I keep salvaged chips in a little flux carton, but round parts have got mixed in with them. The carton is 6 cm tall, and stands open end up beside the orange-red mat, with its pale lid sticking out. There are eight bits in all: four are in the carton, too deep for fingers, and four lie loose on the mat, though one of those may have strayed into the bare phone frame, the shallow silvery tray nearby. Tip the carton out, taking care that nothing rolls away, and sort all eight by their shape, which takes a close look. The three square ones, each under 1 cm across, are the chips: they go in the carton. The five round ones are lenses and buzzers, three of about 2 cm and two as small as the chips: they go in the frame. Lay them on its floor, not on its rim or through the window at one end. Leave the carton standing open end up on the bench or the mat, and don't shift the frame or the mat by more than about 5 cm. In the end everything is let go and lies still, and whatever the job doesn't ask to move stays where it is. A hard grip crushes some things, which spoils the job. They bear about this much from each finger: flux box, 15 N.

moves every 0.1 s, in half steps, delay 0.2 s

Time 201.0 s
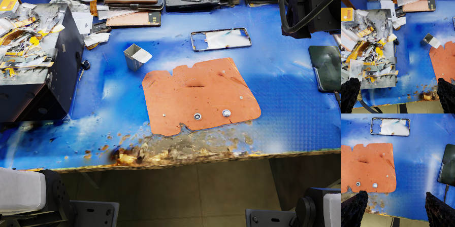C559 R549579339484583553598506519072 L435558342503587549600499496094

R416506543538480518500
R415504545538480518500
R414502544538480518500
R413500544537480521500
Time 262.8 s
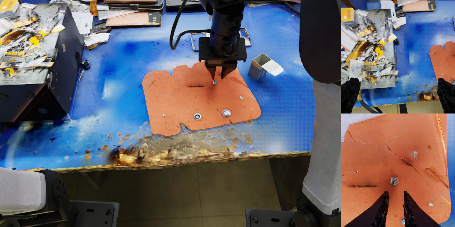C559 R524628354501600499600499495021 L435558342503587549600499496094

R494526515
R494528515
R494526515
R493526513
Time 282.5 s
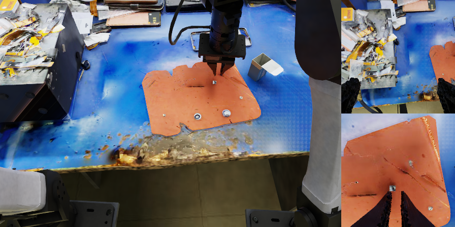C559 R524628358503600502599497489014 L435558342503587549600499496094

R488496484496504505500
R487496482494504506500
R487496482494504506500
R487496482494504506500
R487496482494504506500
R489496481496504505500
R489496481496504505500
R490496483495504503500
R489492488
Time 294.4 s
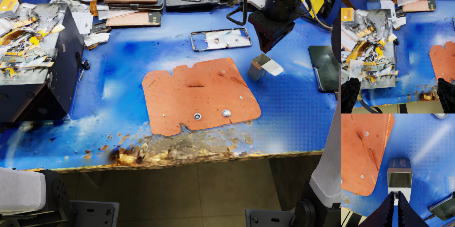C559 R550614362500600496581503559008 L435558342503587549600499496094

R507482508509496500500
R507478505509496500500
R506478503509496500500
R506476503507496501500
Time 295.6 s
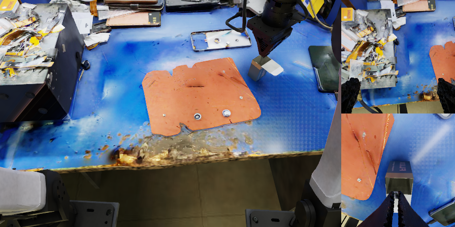C559 R550616362500600496580502559008 L435558342503587549600499496094

R506470503506498499500
R506470503507498501500
R506470503507498501500
R506470503506498499500
R506470503506498499500
R506470503507498501500
R506470503507498501500
R506470503507498501500
R506470503506498499500
R506470503506498499500
R506470503506498499500
R506470503507498501500
R506470503506498499500
R506478503506500499500
R505486502506500499500
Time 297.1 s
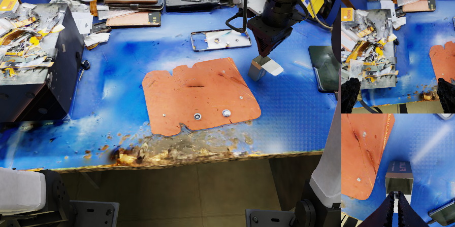C559 R550616362500600496580502560008 L435558342503587549600499496094

R507494501507500501500
R507502501506502499500
R505504502506502499500
R506494506509502500500
R506494506509502500500
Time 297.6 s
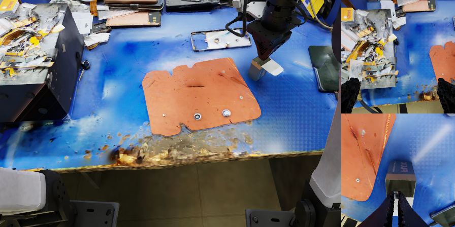C559 R550619361500600496580503560008 L435558342503587549600499496094

R506494506509500500500
R506496506509500500500
R507496508509502500500
R505496509509502500500
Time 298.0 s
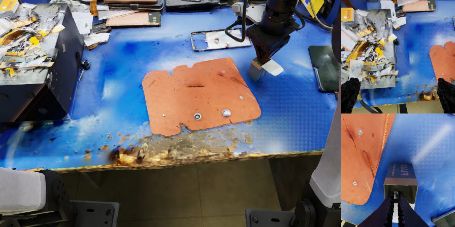C559 R550622361500600496580502560008 L435558342503587549600499496094

R505492509509502500500
R506488506507502501500
R506484506506500499500
R505482504
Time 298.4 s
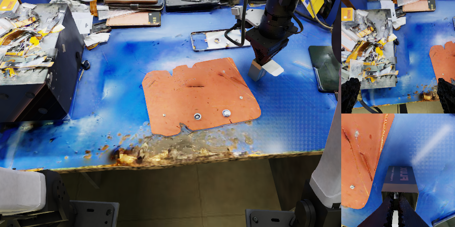C559 R550623361500600497580502560008 L435558342503587549600499496094

R505482504
R505482504
R505482504
R505482504
R505484504
R505486504
R504490503
R504496503
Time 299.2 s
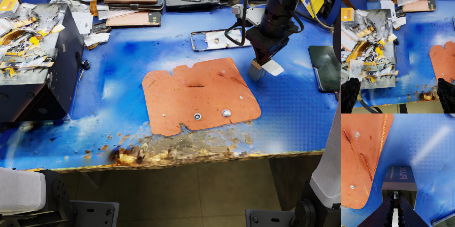C559 R550622362500600499580501560008 L435558342503587549600499496094

R504496503
R504496503
R504496503
R504496503
R504496503
R504496503
R503496501
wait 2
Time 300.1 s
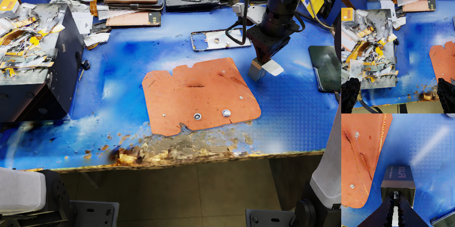C559 R551621362500600499580501560008 L435558342503587549600499496094

hold
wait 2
R500500500500500500514
R500500500500500500505
hold
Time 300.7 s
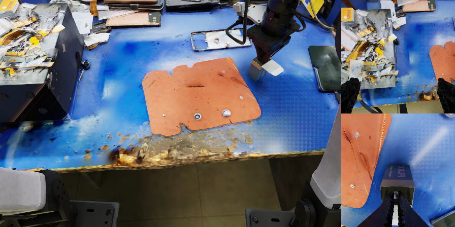C559 R551621362500600499580500560014 L435558342503587549600499496094

hold
hold
hold
hold
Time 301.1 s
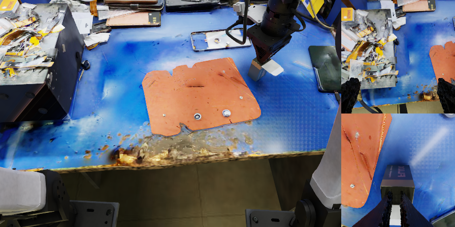C559 R551621362500600499580500560013 L435558342503587549600499496094

R500460500
R500420500
R500384500
R501368490
R490430453488514500500
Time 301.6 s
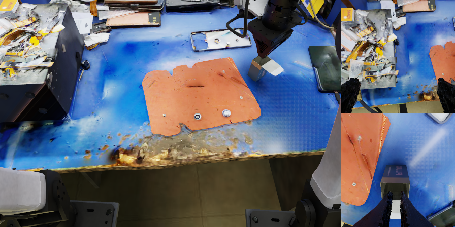C559 R550612366500600504580498560013 L435558342503587549600499496094

R477496421484528500500
R464550403479538500500
R455566415484546500500
R447564443496548500500
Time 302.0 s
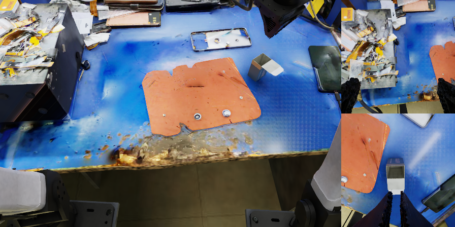C559 R550604357500600501585500553013 L435558342503587549600499496094

R448560456503552501500
R451554461507552501500
R455548468507550501500
R462540478507544501500
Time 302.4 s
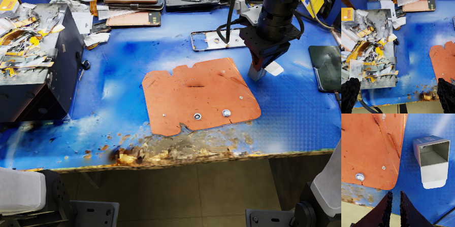C559 R543614346501600497594500535013 L435558342503587549600499496094

R474540494505532502500
R483540503504522503500
R488540507503514501500
R489538504501508502500
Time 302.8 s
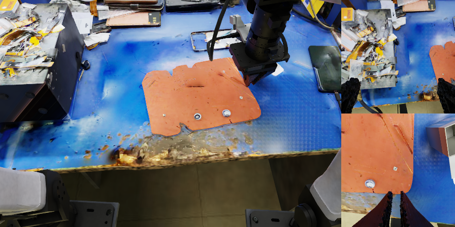C559 R539619343501600499598500520013 L435558342503587549600499496094

R489538501
R490538499
R491538496
R491540496496504500500
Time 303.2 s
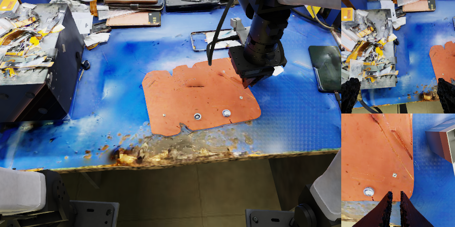C559 R539622344500600502598500519013 L435558342503587549600499496094

R490540494495504498500
R490536494493504499500
R492532493493504499500
R492530493493504499500
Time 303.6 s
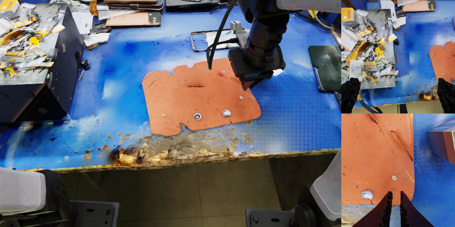C559 R539624344500600503598500518013 L435558342503587549600499496094

R492530491490504499500
R491530489490502499500
R493530488490502499500
R491530489490502499500
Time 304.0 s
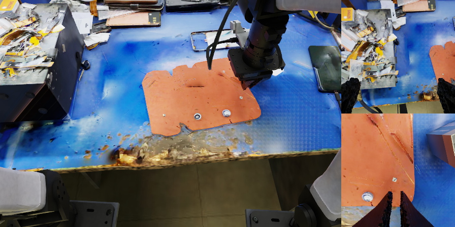C559 R539624344500600503598500518013 L435558342503587549600499496094

R493530488490502499500
R493530488490502499500
R491530489490502499500
R491530489490502499500
R493530488490502499500
R493530488490502499500
R491530489490502499500
R493530488490502499500
R493530488490502499500
R491530489490502499500
R493530488490502499500
R493530488490502499500
R493530488490502499500
R491530489490502499500
R491530489490502499500
R494528490490502499500
R495522491493504499500
R495522491493504499500
R495522491493502499500
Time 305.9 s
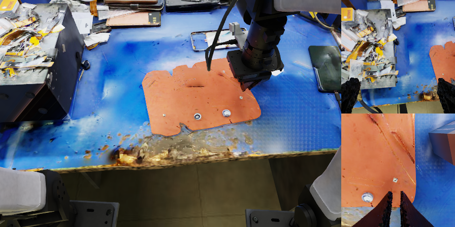C559 R539625344500600502598500518013 L435558342503587549600499496094

R496530493493508499511
R496538493493514499511
R496544493493518499505
R494538494493516499500
